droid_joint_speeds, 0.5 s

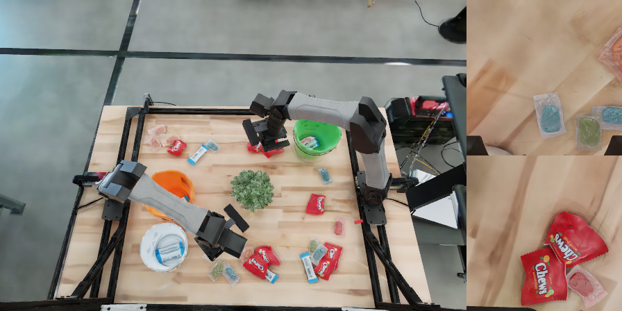R joints -31 121 97 -61 -6 -50, 207 -125 71, -5 13 -99, 93 36 0, 72. L joints -23 123 98 -65 0 -66, -201 121 64, 1 0 -100, -75 -66 0, 39. Camera -305 24 1045, 41 1 -91, 2 -100 -1

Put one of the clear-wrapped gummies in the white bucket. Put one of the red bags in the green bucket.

[0.12, 0.30, 0.13, -0.03, 0.19, 0.04, 0.03, 0.04, 0.13, -0.10, 0.20, 0.01, -0.03, 0.46]
